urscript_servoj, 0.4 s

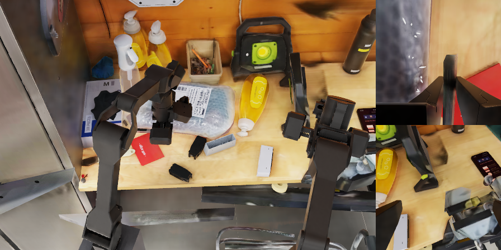R joints -1 71 73 -43 1 0, 357 -240 270, 74 -3 -67, -4 -100 0, 86. L joints -6 116 88 -63 0 70, 371 192 48, -3 0 -100, -97 -24 3, 10. Camera -312 -100 1175, 53 17 -83, 29 -96 0
servoj([-0.0248, 1.2436, 1.2691, -0.7567, 0.0133, 0.0070]) # right
rq_move(0) # right
servoj([-0.1038, 2.0324, 1.5355, -1.1066, 0.0026, 1.2214]) # left
rq_move(227) # left

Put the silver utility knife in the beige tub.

servoj([-0.1935, 2.0313, 1.8971, -1.2528, -0.0426, 0.8126]) # left
rq_move(255) # left
